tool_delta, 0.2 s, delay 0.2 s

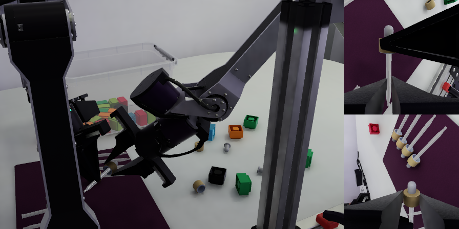R -111 441 645, -73 65 20, 59 76 -28, 20. L -141 437 604, 44 87 -22, 79 -49 -37, 5. Camera 518, 0 46 89, 100 0 0

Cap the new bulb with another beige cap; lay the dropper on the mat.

R495500501499498500480 L501500500501500500495
